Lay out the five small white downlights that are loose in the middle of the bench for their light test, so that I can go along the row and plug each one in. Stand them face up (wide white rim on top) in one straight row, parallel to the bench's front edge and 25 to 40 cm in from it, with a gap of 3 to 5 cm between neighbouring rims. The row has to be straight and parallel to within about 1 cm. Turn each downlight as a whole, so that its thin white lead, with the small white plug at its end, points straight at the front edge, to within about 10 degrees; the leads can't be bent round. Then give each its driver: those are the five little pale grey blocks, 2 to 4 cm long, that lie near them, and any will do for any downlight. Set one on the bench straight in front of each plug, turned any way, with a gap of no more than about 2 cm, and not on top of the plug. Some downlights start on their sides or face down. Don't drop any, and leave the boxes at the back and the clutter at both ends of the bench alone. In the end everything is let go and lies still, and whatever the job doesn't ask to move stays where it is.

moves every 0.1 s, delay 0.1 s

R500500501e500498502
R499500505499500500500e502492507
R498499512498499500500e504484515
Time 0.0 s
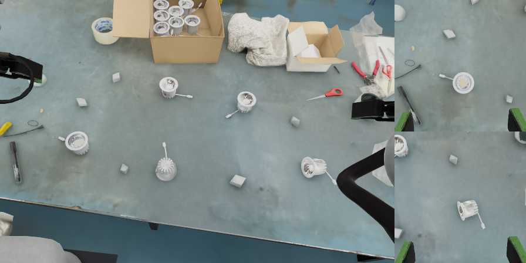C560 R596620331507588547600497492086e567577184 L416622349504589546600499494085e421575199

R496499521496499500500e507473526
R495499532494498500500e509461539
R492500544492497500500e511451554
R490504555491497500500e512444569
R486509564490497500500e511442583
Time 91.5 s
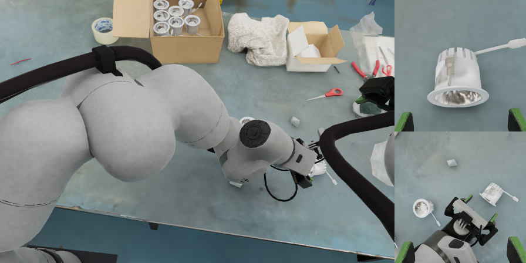C560 R596620331507588547572528437086e567577184 L598706339566575510516499401085e475594310

L520521507
L514514505
L508508504
L505504503
L503503503
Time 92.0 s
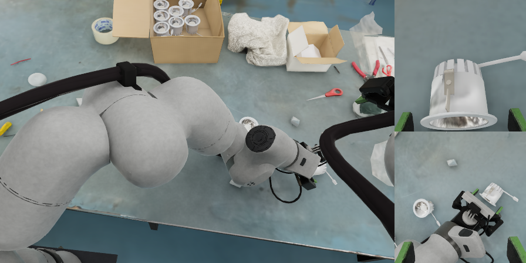C560 R596620331507588547572528437086e567577184 L604712340567574510517498401085e479601310

L502503502
L501503500501501502460
L501504499500501502460
L500503500499500501460
L499502501499500501460
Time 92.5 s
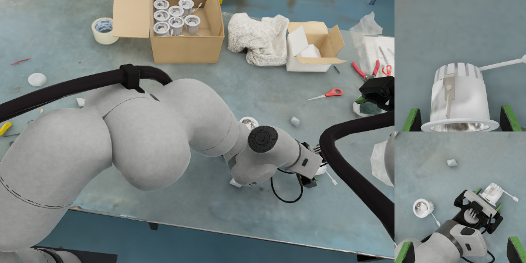C560 R596620331507588547572528437086e567577184 L604712340566574511516500401069e480602309

L499501501500500500460
L499501500500500500460
L499501500500500500460
hold
L499488500
L499476500
L499459500
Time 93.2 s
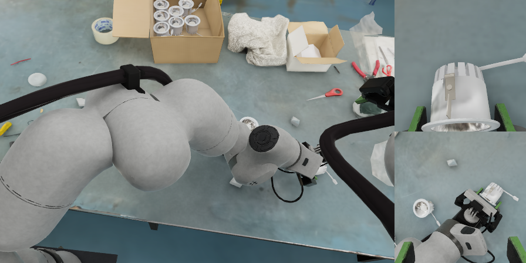C560 R596620331507588547572528437086e567577184 L605712340566574511516500401064e480601309

L498444499
L496434497
L492431495
L489449493
L487469492
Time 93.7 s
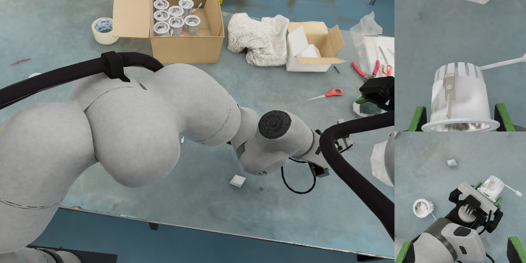C560 R596620331507588547572528437086e567577184 L608695342567573512515502401064e476594308

L487485491497499501490
L489494490497499501490
L490496491497499501490
L492494493
L493492495
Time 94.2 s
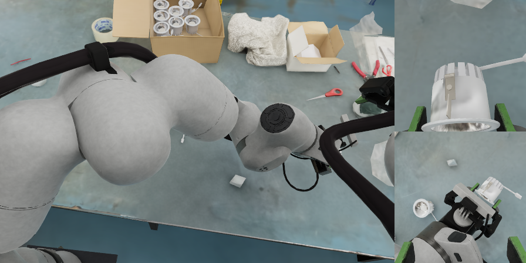C560 R596620331507588547572528437086e567577184 L606691341566574511515501401064e473589307

L495492497
L496495498
L498498499
hold
L501502500
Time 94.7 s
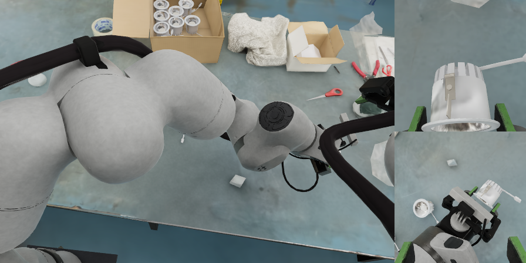C560 R596620331507588547572528437086e567577184 L604689340566575510516500401064e472586307

L502502501
L502501502
L502501502
L502501502
L503501502
L503501501
L503501501
L490501507501503506490
L477502512503506512490
L465500518504509517490
L458495520506512520490
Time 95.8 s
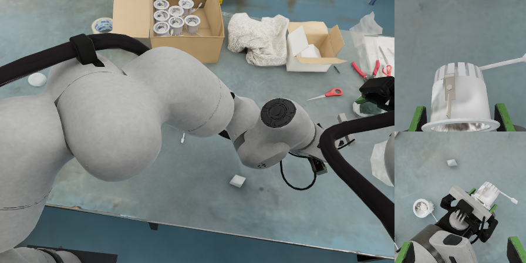C560 R596620331507588547572528437086e567577184 L601691341560579509514500401064e470585307

L455493520506513521490
L455493519507513521490
L456494517507514521490
L456496517507514521490
L457496517506514522490
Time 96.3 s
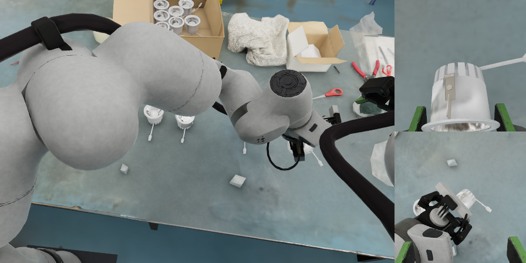C560 R596620331507588547572528437086e567577184 L585690350539592507501508400064e464580308

L457496518506514522490
L457496520506514522490
L457496522507514522490
L456497524507514522490
L456497525507514522490
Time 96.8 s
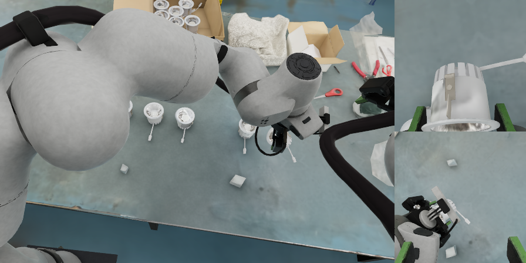C560 R596620331507588547572528437086e567577184 L569690356513599508485510402064e462577307

L457497524507514522490
L458497524507514522490
L459496523507515522490
L459495524507515523490
L458495524506515523490
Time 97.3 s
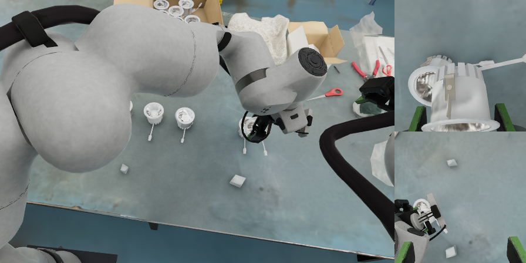C560 R596620331507588547572528437086e567577184 L552691364489598514469510405064e462577306

L459495524506515523490
L459496525506515523490
L460497525506515523490
L462502524505514523490
L464508524505514522490
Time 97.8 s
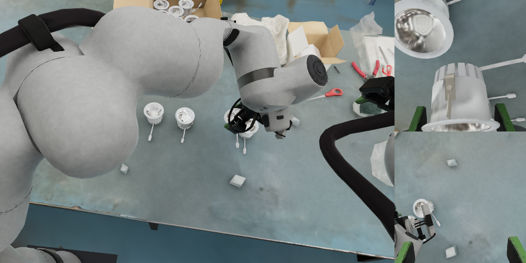C560 R596620331507588547572528437086e567577184 L536690371465591524455506411064e464578305

L472518520504512518490
L479526517503511515490
L488522512502509510490
L494522509501507507490
L499520508501506505490
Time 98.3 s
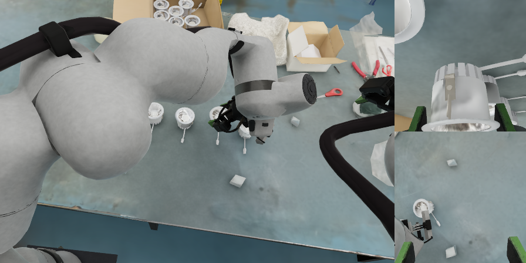C560 R596620331507588547572528437086e567577184 L526696376452582531447501415064e467581306

L501518508501506504490
L503515509501505503490
L505514509502505502490
L506513509502505502490
L506513509502505501490
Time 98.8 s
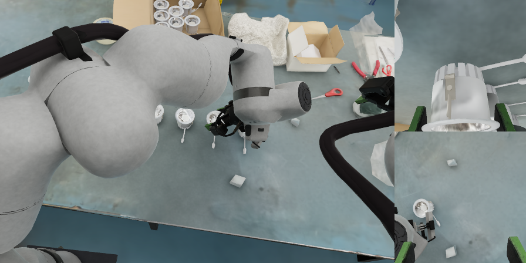C560 R596620331507588547572528437086e567577184 L524702376450581530446498416064e468584308

L506513509502505501490
L506514509502504500490
L507514509502504500490
L508513509503504500490
L508510509503504500490
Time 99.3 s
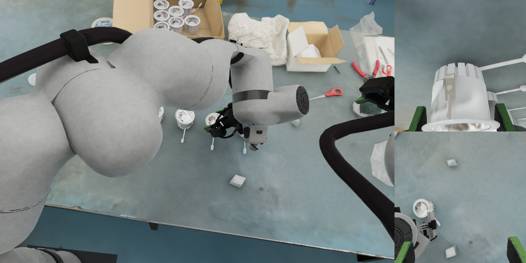C560 R596620331507588547572528437086e567577184 L524705376449581530446497416064e469586309

L508507509503504500490
L508505509503504500490
L507504509503504499490
L507504508503504500490
L505504506502503500490
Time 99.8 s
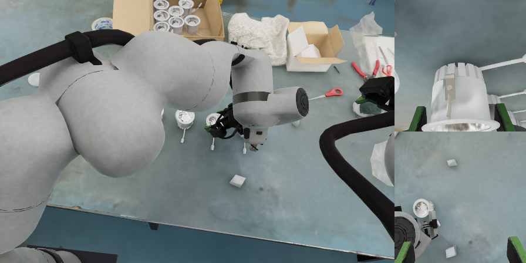C560 R596620331507588547572528437086e567577184 L524706377450580532445498417064e470587309

L504504504
L502502502
hold
hold
hold
